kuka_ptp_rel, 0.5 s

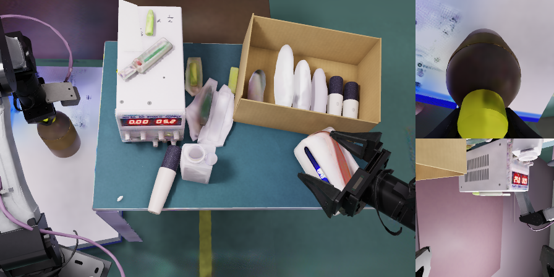R joints -18 85 52 -49 -71 99, 292 -161 204, 35 88 -31, -93 37 0, 89. L joints 34 151 85 -29 1 83, 323 442 -164, -6 -6 -100, -75 -65 8, 32. Camera 4 0 863, 36 4 -93, 31 -95 8

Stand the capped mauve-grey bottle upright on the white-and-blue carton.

R: GRIP(89.6)
L: PTP_REL {A1 -0.03, A2 0.50, A3 0.45, A4 -0.45, A5 0.06, A6 -0.01}
L: GRIP(21.7)
